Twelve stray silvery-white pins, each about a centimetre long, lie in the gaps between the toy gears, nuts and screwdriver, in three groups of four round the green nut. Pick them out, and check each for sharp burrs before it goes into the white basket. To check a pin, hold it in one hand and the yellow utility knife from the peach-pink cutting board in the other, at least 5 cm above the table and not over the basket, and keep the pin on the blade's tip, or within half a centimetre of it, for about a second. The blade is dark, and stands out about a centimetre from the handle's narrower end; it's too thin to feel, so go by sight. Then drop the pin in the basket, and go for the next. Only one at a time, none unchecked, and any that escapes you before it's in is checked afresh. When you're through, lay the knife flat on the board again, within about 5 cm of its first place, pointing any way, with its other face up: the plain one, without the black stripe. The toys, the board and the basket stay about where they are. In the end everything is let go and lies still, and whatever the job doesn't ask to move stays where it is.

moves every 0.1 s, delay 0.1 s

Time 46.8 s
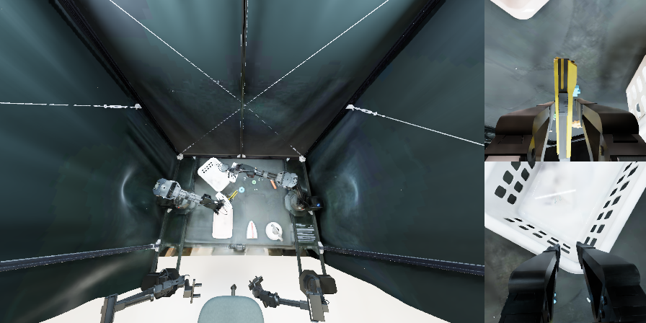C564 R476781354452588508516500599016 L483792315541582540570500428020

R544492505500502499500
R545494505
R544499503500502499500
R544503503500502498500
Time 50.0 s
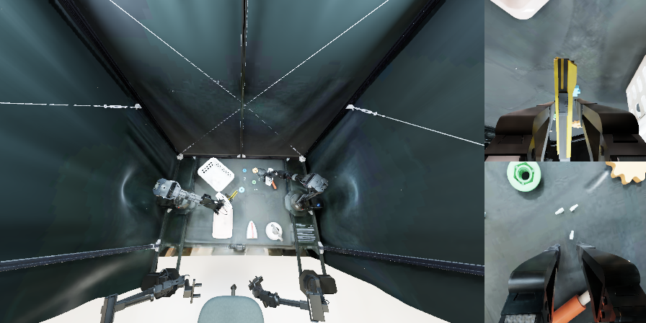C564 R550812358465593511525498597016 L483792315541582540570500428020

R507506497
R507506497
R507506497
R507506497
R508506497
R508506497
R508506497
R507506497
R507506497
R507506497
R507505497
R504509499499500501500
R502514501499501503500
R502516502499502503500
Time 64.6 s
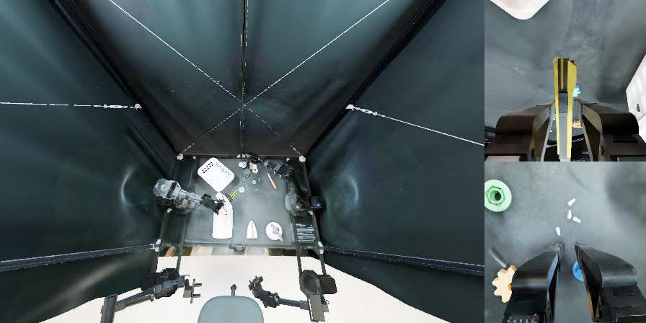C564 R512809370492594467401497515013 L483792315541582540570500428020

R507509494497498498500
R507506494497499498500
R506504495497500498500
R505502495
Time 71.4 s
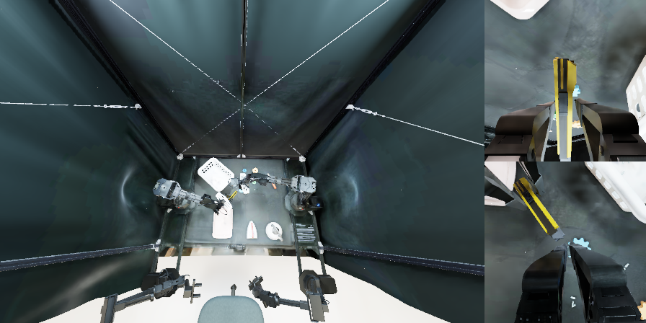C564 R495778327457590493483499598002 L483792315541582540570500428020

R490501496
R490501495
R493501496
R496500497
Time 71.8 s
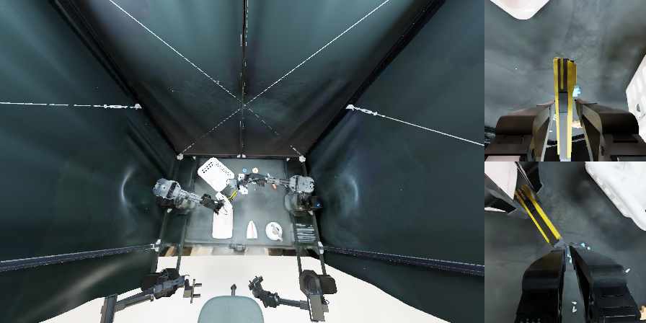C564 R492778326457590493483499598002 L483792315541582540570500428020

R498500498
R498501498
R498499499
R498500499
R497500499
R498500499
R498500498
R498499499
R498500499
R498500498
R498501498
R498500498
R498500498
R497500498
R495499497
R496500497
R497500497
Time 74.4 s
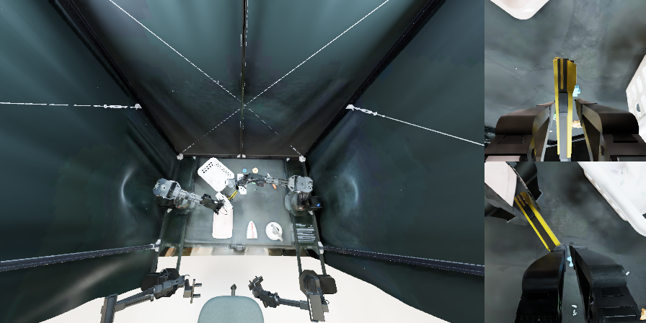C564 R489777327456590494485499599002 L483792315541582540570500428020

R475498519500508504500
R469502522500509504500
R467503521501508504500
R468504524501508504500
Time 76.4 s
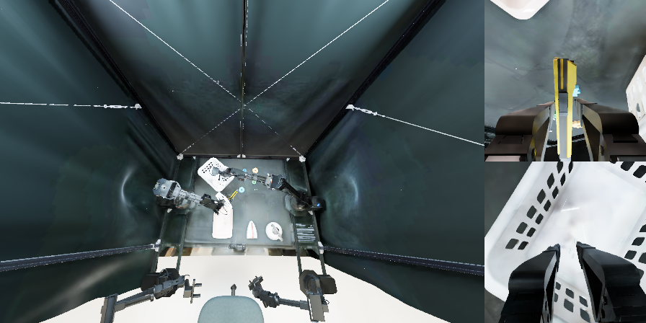C564 R453790351445583508513499599016 L483792315541582540570500428020

R521471506502484499500
R531464509503480499500
R535460510503480500500
R539472508502480499500
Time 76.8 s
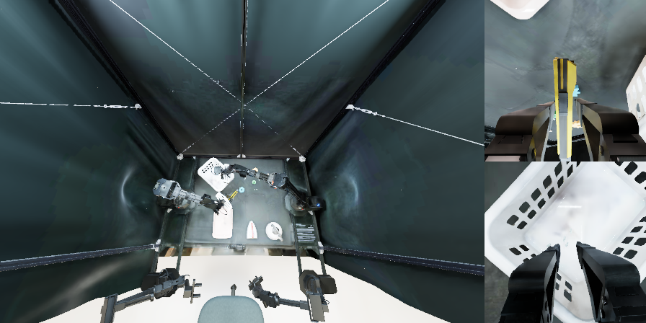C564 R460784353446584500492496600016 L483792315541582540570500428020

R542480507501480498500
R530487503500487499500
R531489504501487499500
R535492503502483499500
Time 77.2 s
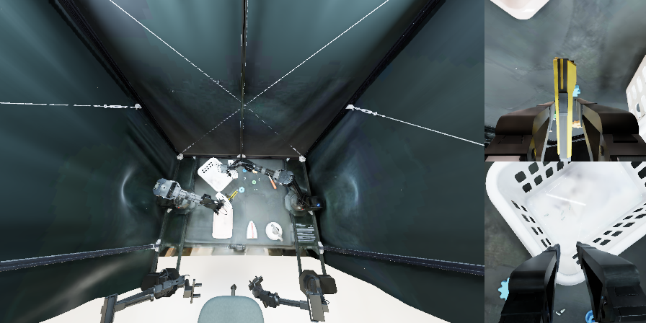C564 R472780356450586490470494595016 L483792315541582540570500428020

R529492501501487499500
R532492506500487499500
R537493505501484498500
R530493502501487498500
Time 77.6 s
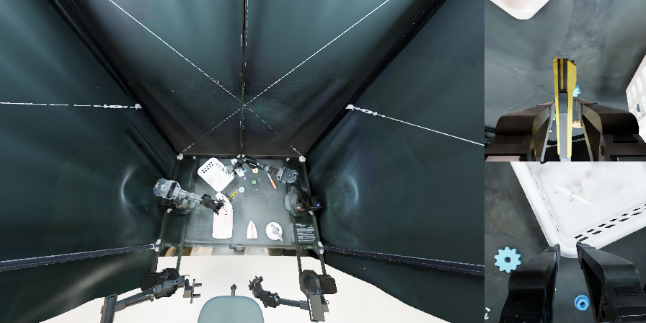C564 R483780357454587482452492587016 L483792315541582540570500428020

R531496504501487499500
R536501502501482498500
R528500501500487498500
R530505504500487498500
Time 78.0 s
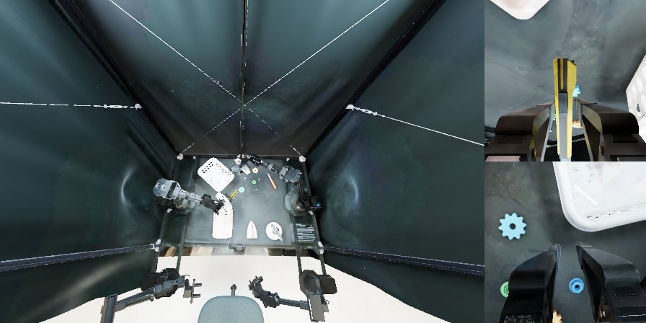C564 R493781359461589476435492576016 L483792315541582540570500428020

R533510502501483498500
R527508501501487498500
R528509503501487498500
R533513502501483498500
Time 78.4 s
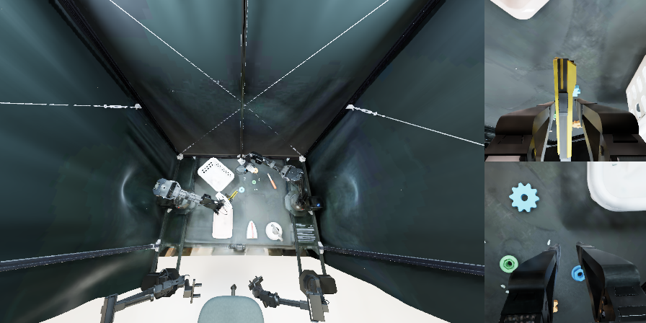C564 R502785361468590472423492563016 L483792315541582540570500428020

R528510501501487498500
R530511503501487497500
R533514502502483497500
R528510501501487498500
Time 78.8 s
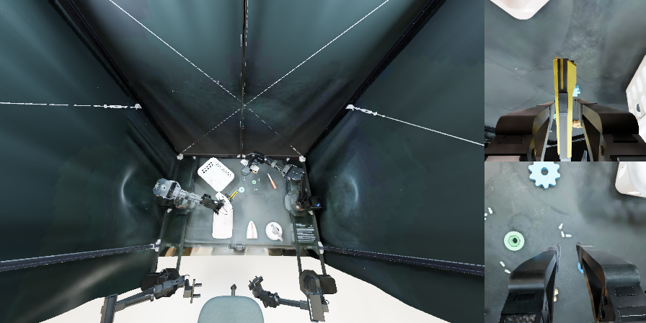C564 R512790362475592469412492546016 L483792315541582540570500428020

R530511502501486497500
R534513502501483497500
R528511502501486497500
R530513503501486497500
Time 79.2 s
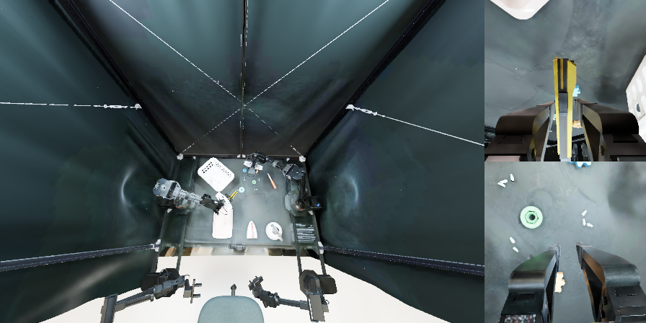C564 R521795364484593467404493528016 L483792315541582540570500428020

R534516502501483497500
R529511501500487497500
R528513501501487497500
R527516499501485497500
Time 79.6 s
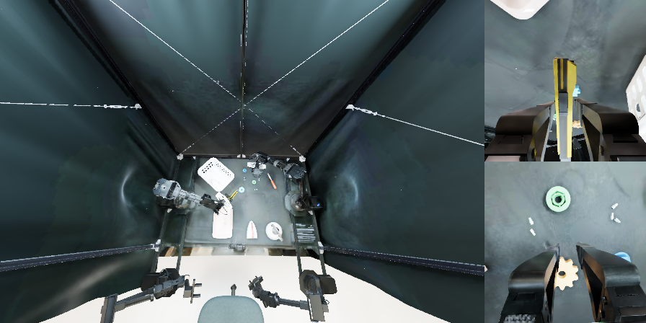C564 R530800366492594467401495510016 L483792315541582540570500428020

R524515499501486497500
R519515497499491497500
R515516494497494497500
R513516491496495497500
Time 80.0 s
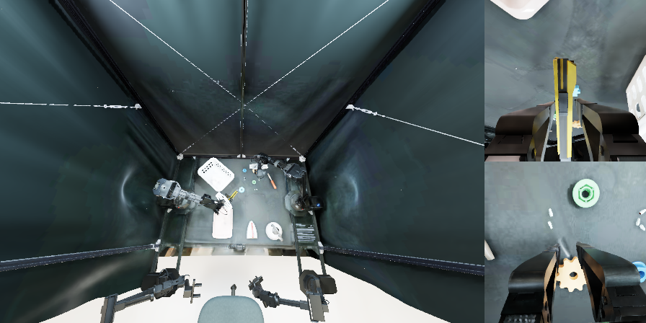C564 R536805367498595468400496495016 L483792315541582540570500428020

R511516492497496497500
R510514492497497497500
R510513493497497497500
R510513492496497497500
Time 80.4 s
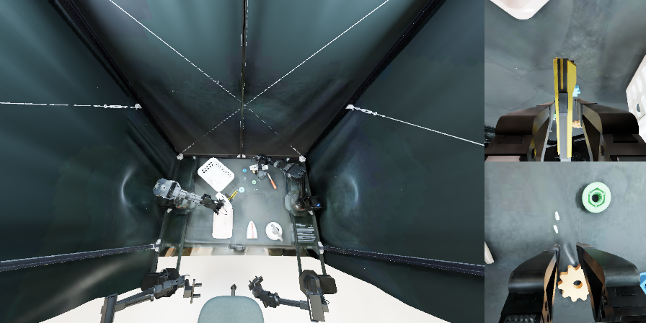C564 R538808365500594467400497491016 L483792315541582540570500428020

R509513492496497497500
R509512493497497497500
R508509494497498498500
R507506494498499498500
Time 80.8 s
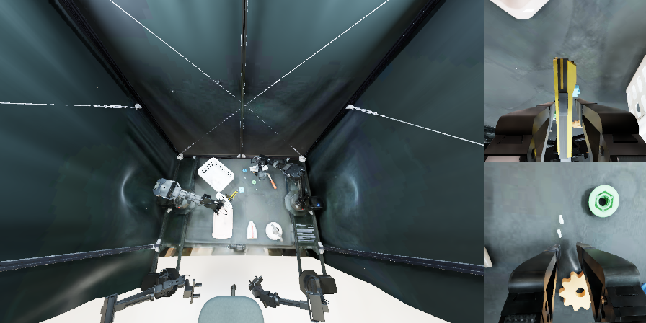C564 R539811365502594465401497488016 L483792315541582540570500428020

R507505494498500498500
R507505495498500498500
R506504495498500498500
R507504495498500497500
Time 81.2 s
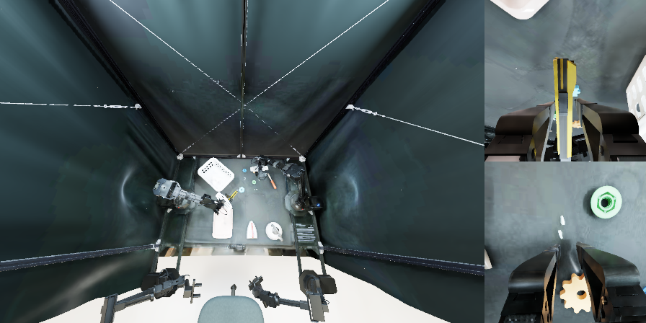C564 R539812364502594465401497487016 L483792315541582540570500428020

R506503495498500498500
R506503495498500498500
R506503495497500498500
R506503495498500498500
R506503495498500498500
R506503495498500498500
R507503495498500497500
R506503495498500498500
R506503494498499498500
R505503495498500498500
R506504495498500498500
R506503495497500498500
R506503495498500498500
R509508490495500497500
R512512486492500496500
R514514484490500495500
R514514484490500495500
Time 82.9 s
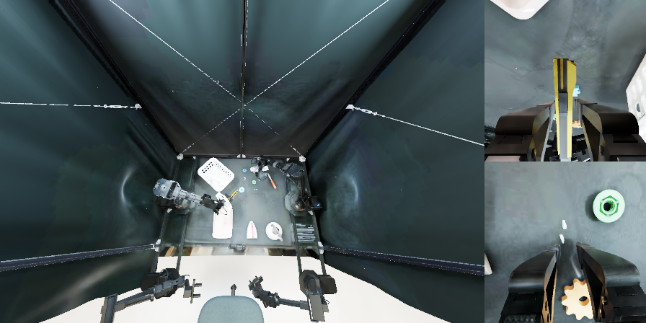C564 R540813363503592462401498488016 L483792315541582540570500428020

R512512487493500496500
R510511489495500497500
R507508492496499498500
R507507493497499498500
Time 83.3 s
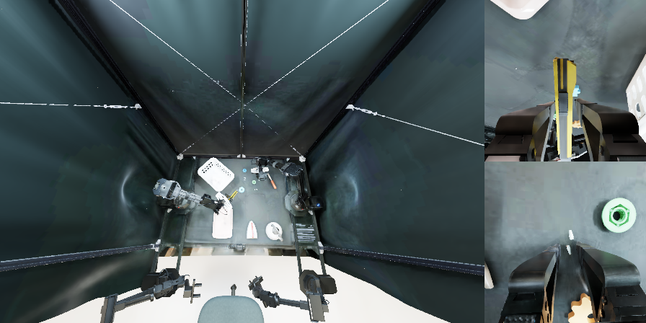C564 R542816361504590457401499488016 L483792315541582540570500428020

R507507493497500497484
R506507492497499497484
R506507493497499498495
R506508493497499498500
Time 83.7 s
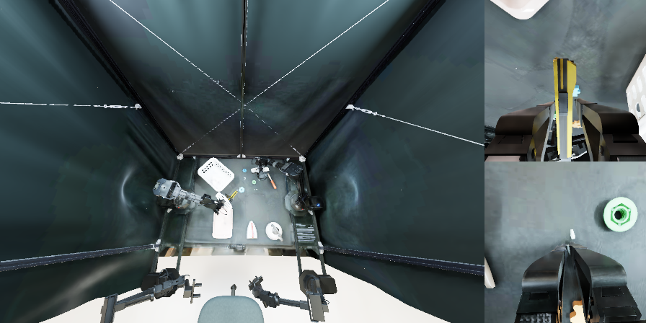C564 R542816361504590457401499488002 L483792315541582540570500428020

R505507492497499498500
R505507493497500497500
R503489491497502497500
R502470488497505497500
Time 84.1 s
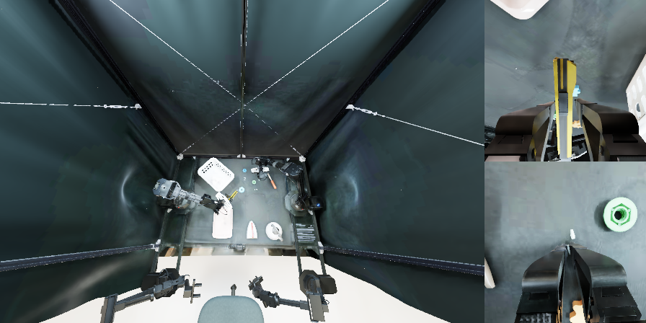C564 R542815361504590457401499489002 L483792315541582540570500428020

R493464485498512498500
R485466483500518500500
R482472480499521500500
R482475478499521500500
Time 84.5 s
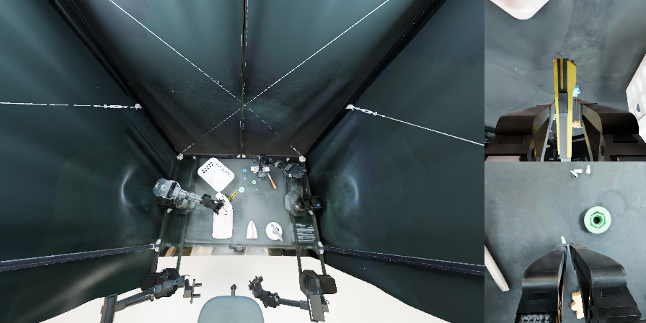C564 R539805358497590456400500506002 L483792315541582540570500428020

R483477479499522499500
R482477478499522499500
R483478477499521499500
R483478478499521500500
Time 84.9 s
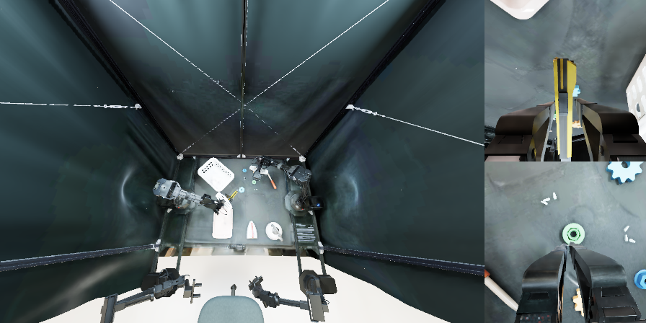C564 R532797353485590459406500535002 L483792315541582540570500428020

R482478479499522500500
R482478479499522500500
R481480478499522500500
R480482477499521500500
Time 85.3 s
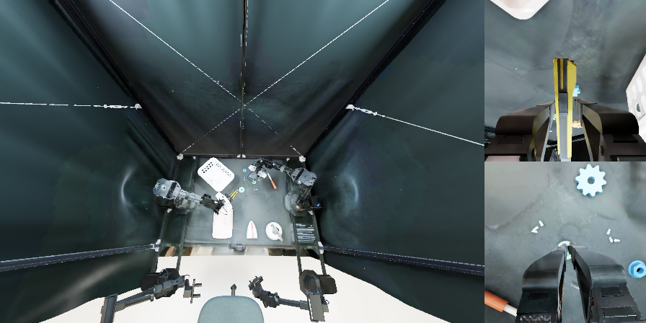C564 R525789348473590466420499561002 L483792315541582540570500428020

R479486476499521500500
R478489476499522500500
R477491476500522499500
R477491476500521499500
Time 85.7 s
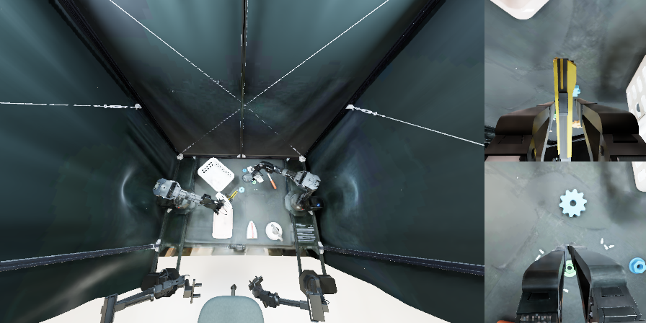C564 R516783341464590475442499581002 L483792315541582540570500428020

R478491477501521500500
R477490477501521500500
R476490478501520500500
R475490479501519500500
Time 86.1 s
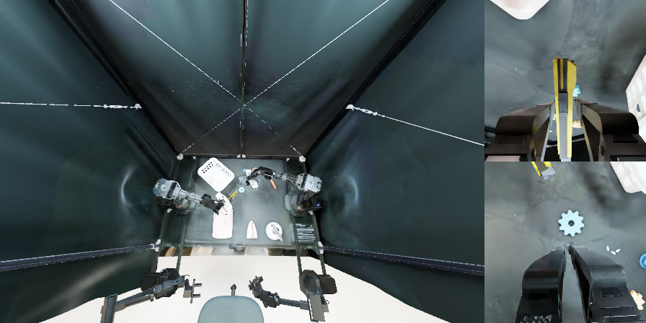C564 R508780334459590486467500595002 L483792315541582540570500428020

R474492483501513501500
R475495487501506501500
R479501491
R486503495501501500500
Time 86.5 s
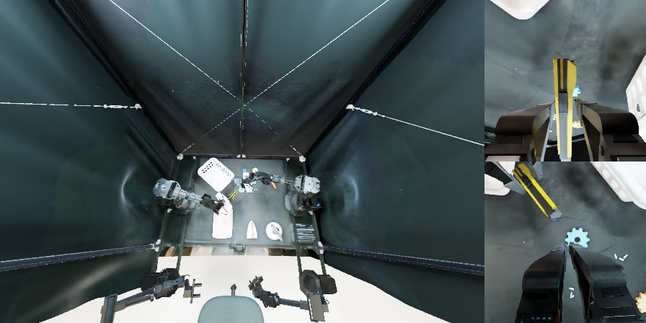C564 R500777329456590493482499598001 L483792315541582540570500428020

R489503495
R489503495
R488503495
R489503495
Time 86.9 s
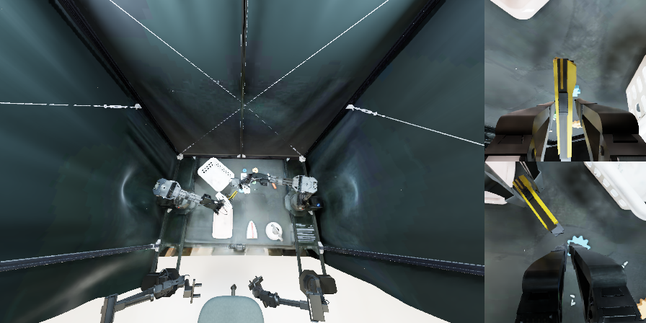C564 R496777328456590494483499599001 L483792315541582540570500428020

R490503494
R491503494
R491502495
R493503495
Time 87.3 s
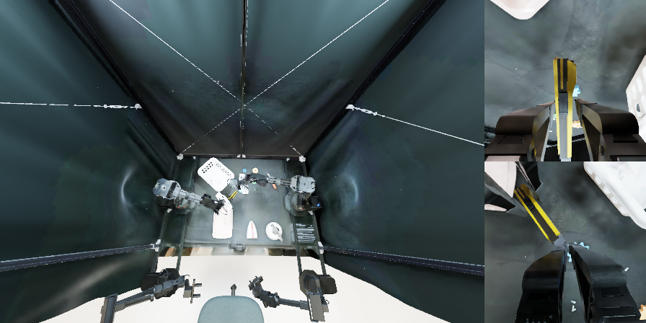C564 R493778327456589494483498599001 L483792315541582540570500428020

R496503495
R498502496
R498502497
R498502497
R499501497
R499501497
R499502496
R499501496
R499502496
R498501497
R498501497
R499501497
R499501497
R499502496
R499502496
R499502497
R499501497
R499502497
R499501497
R499501497
R499502497
R499502497
R499502497
R499502498
R499502498
R489498508500504501500
R479494519500508503500
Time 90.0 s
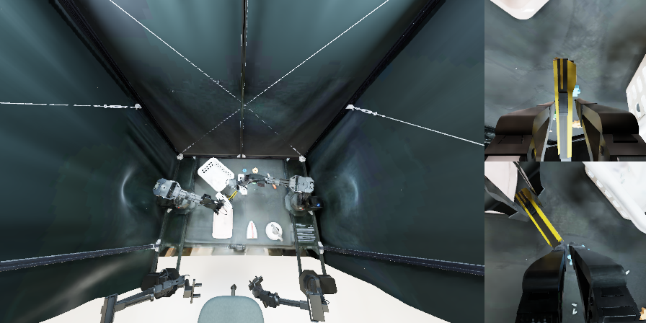C564 R491778326456590494483499599001 L483792315541582540570500428020

R480494519500507503500
R477499522500507503500
R472504524500508503500
R469506524500509503500
